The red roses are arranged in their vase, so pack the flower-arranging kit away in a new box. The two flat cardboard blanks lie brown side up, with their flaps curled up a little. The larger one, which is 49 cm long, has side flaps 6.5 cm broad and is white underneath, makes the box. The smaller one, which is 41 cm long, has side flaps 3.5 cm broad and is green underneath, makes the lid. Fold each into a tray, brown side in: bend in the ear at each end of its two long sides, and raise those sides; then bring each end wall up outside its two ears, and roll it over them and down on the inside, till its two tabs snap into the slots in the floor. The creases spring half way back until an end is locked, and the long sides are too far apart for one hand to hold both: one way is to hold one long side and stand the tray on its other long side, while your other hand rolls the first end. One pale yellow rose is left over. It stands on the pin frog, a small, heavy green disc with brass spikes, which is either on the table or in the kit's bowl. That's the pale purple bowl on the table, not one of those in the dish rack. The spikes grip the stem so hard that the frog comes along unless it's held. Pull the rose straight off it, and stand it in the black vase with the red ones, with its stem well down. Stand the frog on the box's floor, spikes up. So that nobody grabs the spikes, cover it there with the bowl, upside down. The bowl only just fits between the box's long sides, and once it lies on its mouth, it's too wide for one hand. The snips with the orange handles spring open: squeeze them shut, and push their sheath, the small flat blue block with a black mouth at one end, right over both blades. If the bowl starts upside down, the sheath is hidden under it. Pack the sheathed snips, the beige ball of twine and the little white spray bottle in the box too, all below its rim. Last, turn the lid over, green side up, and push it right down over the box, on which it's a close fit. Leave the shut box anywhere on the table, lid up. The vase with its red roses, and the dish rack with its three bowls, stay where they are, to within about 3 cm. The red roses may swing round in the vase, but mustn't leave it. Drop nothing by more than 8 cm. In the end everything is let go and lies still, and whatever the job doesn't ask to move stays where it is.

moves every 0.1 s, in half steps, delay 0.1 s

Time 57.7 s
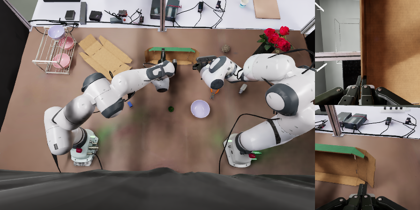C571 R570765422492562578599498512001e622642313 L508765451503515599498599485004e436683326

R499522513491500504498 L502524497503508499497
R500520512494500503498 L502524497501506498497
R500520512494500503498 L500520496
R500516509 L501518494
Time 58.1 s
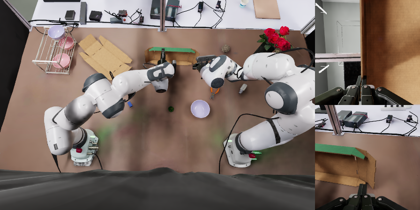C571 R570767423491563577599499512001e622643315 L508766451506513599498599487004e436684326

R498510503 L501518494
L501516494
R498496499 L501516494
R499492497 L501516494
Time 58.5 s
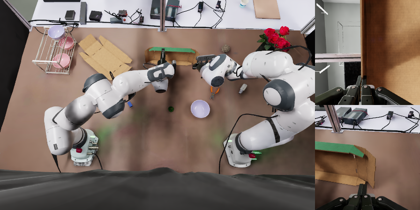C571 R570769424491565576599500512001e622644317 L508766452506512599499599488004e436684325

R499492497 L501516494
R500494496 L501516494
R500494496 L501516494
R500494496 L501516494
R500494496 L501516494
R500494496 L501516494
R500494496 L501516494
R502494497 L501516494
R502496497 L501516494
R503498495 L501516494
R503500495 L501516494
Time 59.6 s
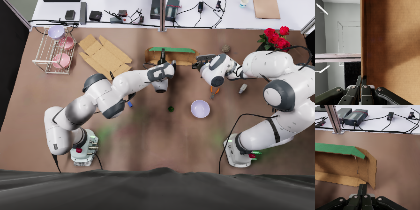C571 R569768424490564576599501512001e622644317 L508766451506512599499599488004e436684325

R503502495 L501516494
R502500497 L500516496
L500516496
L500516496
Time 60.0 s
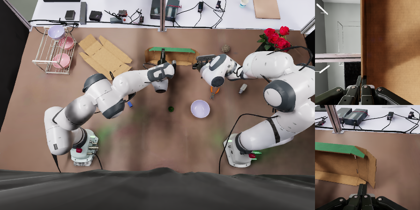C571 R569768424490565576599501512001e622644317 L508767451506512599499599488004e436684325

L501516494
L501516494
L501516494
R489472533 L500516496
R477444565 L500516496
R472436590 L500516496
R474442604 L500516496
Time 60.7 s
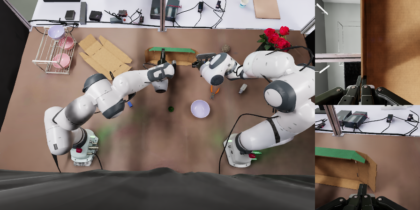C571 R568764427491564577599500511001e622644316 L508767451506512599499599488004e436684325

R480462597 L500516496
R485494600496498500498 L500516496
R487520605494496499498 L500516496
R487534596491496500498 L500516496
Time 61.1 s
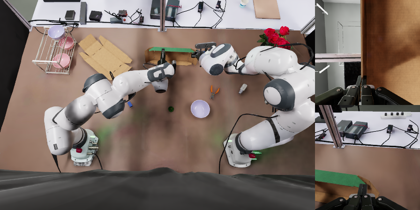C571 R566753439491562578599500511001e623645318 L508767451506512599499599488004e436684325

R494556572491496500498 L500516496
R499570547493498501498 L500516496
R500580528493498501498 L500516496
R501580519 L500516496
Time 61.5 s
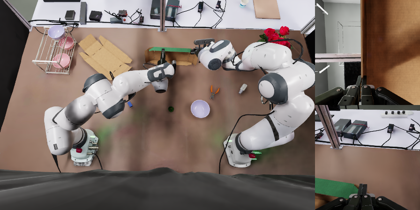C571 R566758446492563577599500511001e622649326 L508767451506512599499599488004e436684325

R489574519 L500516496
R478570522 L500516496
R461558524 L500516496
R447550525 L500516496
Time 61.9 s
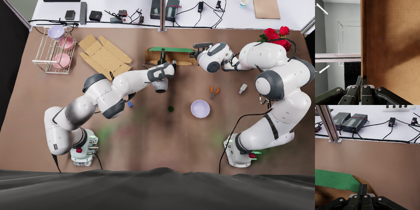C571 R566767445491564576599500512001e621652330 L508767451506512599499599488004e436684325

R458538527 L500516496
R469530526 L500516496
R504538509 L500516496
R530548492 L500516496
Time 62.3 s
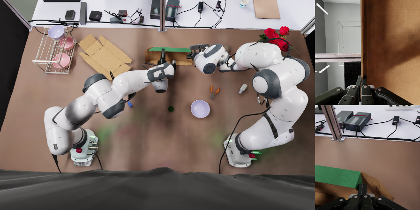C571 R561770445490564576599500512001e619654332 L508767451506512599499599488004e436684325

R547556478 L500516496
R556576474 L500516496
R556586474 L500516496
R548588479 L500514496
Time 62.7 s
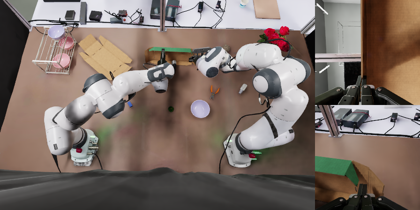C571 R567776442490564576599500513001e621654333 L508767451506512599499599488004e436684325

R533598494495500513498 L500514496
R522608506491500525498 L500514496
R515596515490500526498 L500514496
R510594526489500528498e589582587 L500514496
